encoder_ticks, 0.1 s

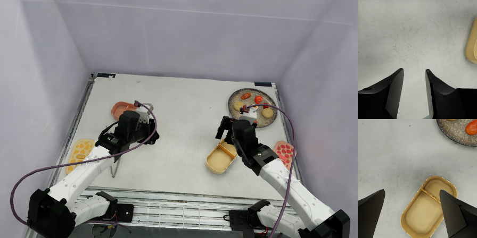R joints 30 63 51 -22 24 28, 313 -182 203, 86 2 -50, -7 -98 -17, 82. L joints -24 66 51 -23 8 -16, 291 139 174, 66 -45 -61, -32 -89 31, 34. Camera -123 32 950, 54 0 -84, 5 -100 3
2391,2764,2629,1802,2324,2361,82,1771,2794,2625,1787,2136,1861,34

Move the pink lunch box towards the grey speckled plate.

2323,2857,2692,1843,2323,2342,82,1858,2855,2636,1835,2195,1946,34
